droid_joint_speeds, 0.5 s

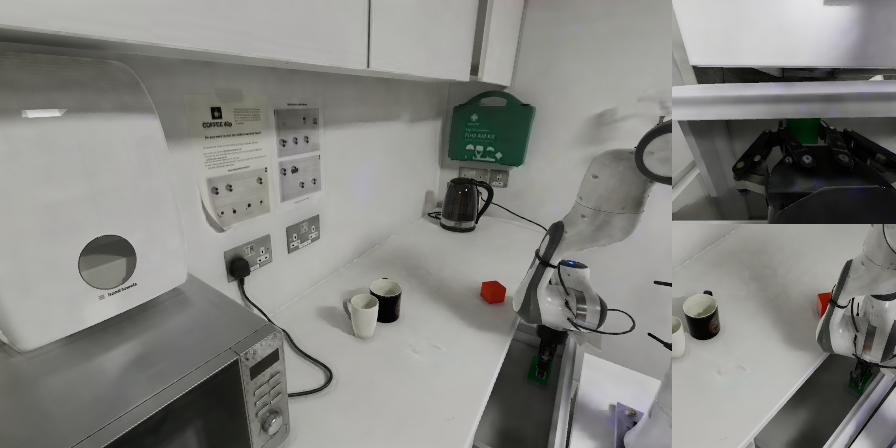R joints -9 10 -7 -169 53 178 -69, 247 -148 -142, 0 0 -100, -2 100 0, 50. Camera 238 785 585, 60 -72 -35, -77 -63 -1

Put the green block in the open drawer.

[-0.17, 0.07, 0.18, 0.04, 0.11, 0.06, -0.11, 0.88]
